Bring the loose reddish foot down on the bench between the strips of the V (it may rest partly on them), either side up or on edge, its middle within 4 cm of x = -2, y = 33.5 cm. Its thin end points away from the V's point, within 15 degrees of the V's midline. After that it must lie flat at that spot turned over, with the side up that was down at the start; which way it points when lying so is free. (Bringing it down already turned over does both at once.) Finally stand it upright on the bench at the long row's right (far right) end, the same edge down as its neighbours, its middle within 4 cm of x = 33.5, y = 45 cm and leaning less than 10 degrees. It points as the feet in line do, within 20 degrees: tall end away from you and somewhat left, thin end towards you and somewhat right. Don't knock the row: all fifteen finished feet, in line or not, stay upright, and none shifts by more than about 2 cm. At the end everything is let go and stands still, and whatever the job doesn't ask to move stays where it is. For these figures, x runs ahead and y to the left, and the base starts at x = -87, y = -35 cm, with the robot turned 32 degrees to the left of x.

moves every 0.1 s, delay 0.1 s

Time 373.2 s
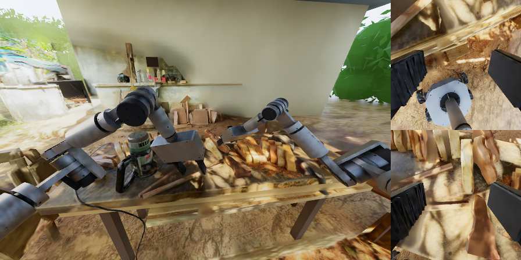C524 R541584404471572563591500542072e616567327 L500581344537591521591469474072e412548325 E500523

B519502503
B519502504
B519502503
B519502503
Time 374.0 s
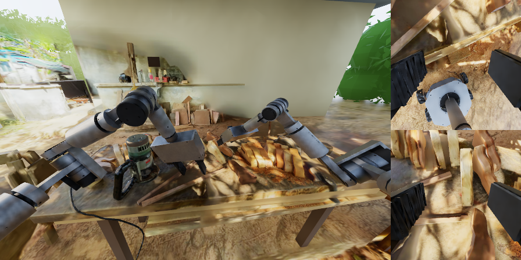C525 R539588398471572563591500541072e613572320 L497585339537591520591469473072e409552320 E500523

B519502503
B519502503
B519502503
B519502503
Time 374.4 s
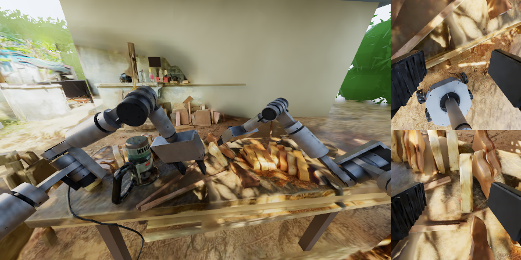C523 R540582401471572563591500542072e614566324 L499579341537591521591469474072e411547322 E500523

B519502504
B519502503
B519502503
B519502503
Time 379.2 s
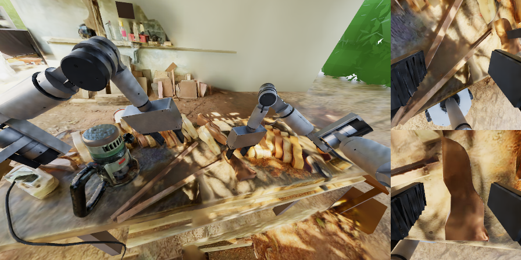C537 R559611349498600506595500531072e622566332 L483577336533591526594469488072e399545304 E490537

R503501498
hold
hold
hold
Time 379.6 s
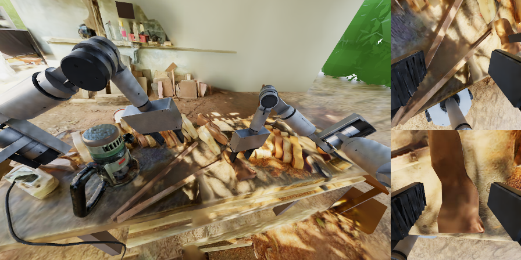C537 R560612348498600505595500530072e624567331 L483577336533591526594469488072e399545304 E490537

R500506500
R500512501500501500500
R501514501
R501512501
R500513501
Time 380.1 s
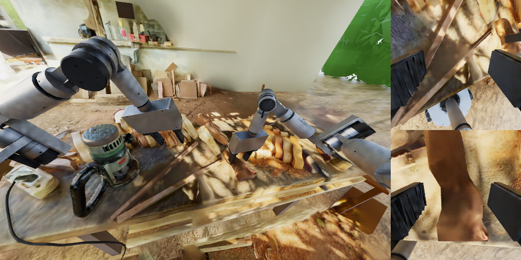C537 R559616349497600505596501529072e624568330 L483577336533591526594469488072e399545304 E490537

R500514501
R500514500
R500514500
R501513500
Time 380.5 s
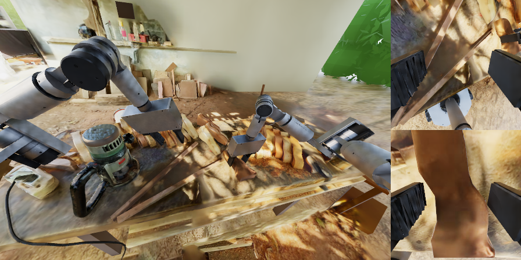C537 R559621349498600505596501529072e625570330 L483577336533591526594469488072e399545304 E490537

R501509500
R500504500
hold
R500500500500500499491e501495501
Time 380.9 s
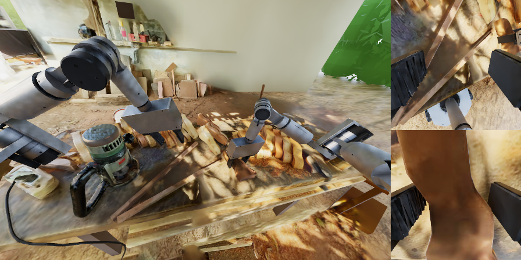C537 R560624349498600505596501529072e626571329 L483577336533591526594469488072e399545304 E490537

R500500500500500499491e501495501
R500499501500500500481
R500500500500500500481
R501500500500500500481
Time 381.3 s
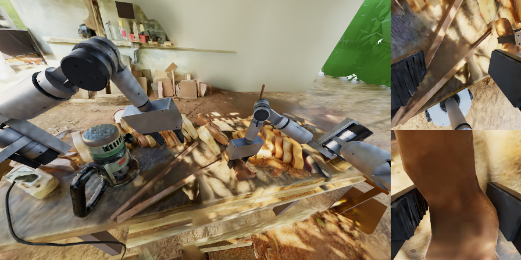C537 R560625349499600505595500530063e626571329 L483577336533591526594469488072e399545304 E490537

R500500500500500500491
R500500500500500500491
R500494500500500500491
R500488500
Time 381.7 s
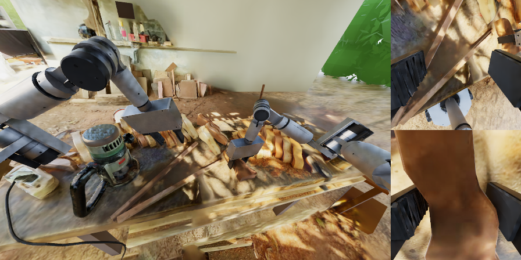C537 R560625349499600505595500530063e626570329 L483577336533591526594469488072e399545304 E490537

R500486500
R500485500
R499485500
R499485501
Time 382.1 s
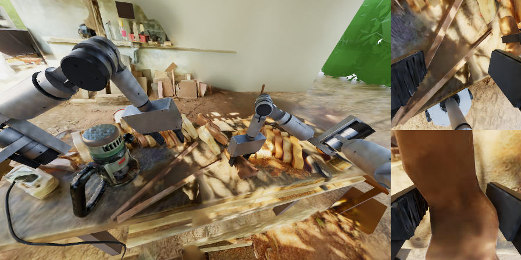C537 R560619349499600505595499530063e625568330 L483577336533591526594469488072e399545304 E490537

R499486501
R500492501
R500497500
hold
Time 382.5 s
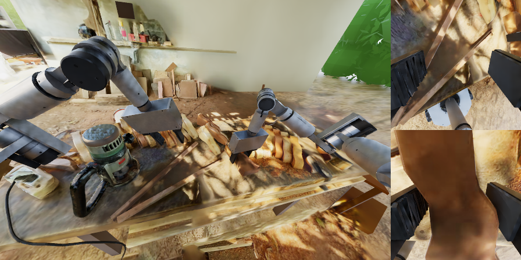C537 R560615349499600505595500530063e624566331 L483577336533591526594469488072e399545304 E490537

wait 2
R496496502499501502490e500499500
R485483505497504509490e498498502
R472464510494507517490e496497503
R463443514491509525490e493494505
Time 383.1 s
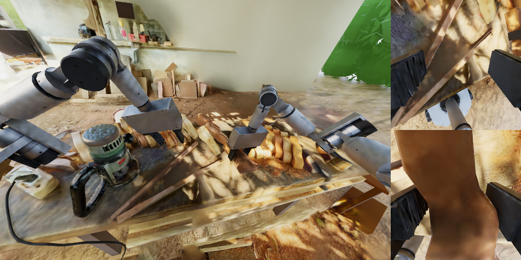C537 R556609350490599501596509526063e623565332 L483577336533591526594469488072e399545304 E490537

R459421516489509533490e493492505
R462401517488508539490e492491506
R471384516488506543490e491489506
R486373514488503545490e492487506
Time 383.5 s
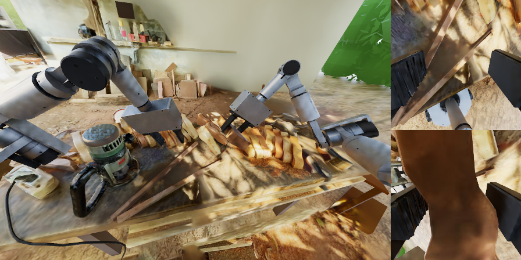C537 R538566358435575488575566506063e620562334 L483577336533591526594469488072e399545304 E490537

R505372511490501544490e493487505
R521381506492499542490e494489504
R530399502494497536490e496491503
R531426501496498527490e497492502
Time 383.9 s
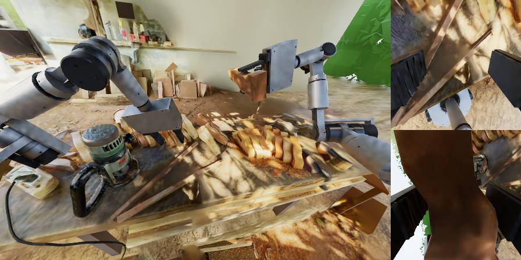C537 R542522361406529480530595495063e618558336 L483577336533591526594469488072e399545304 E490537

R521456500498499517490e498496501
R509484500500499507490e499499500
R502497500
hold
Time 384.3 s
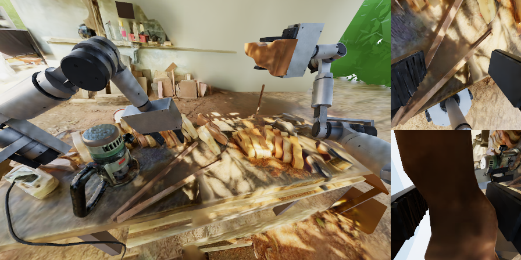C537 R549506361403508478510599493063e617556336 L483577336533591526594469488072e399545304 E490537

hold
hold
L502499501500499499500e499500500
L509496506501497496500e501499500
L518492514502493492500e503498500
